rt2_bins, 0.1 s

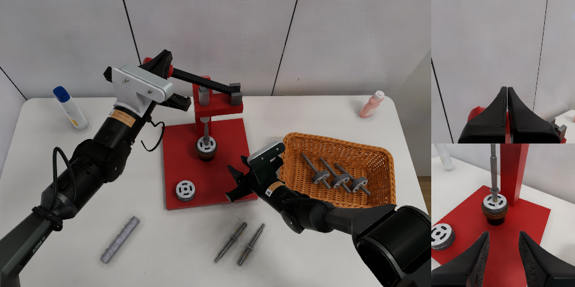R 371 -62 121, 72 52 -46, 59 -81 -1, 36. L 442 86 441, 90 -43 8, -43 -90 -1, 0. Camera 6 5 927, 47 -1 -88, -2 -100 0

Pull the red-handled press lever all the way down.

0 128 128 128 128 128 128 166 128 134 118 129 131 131 255
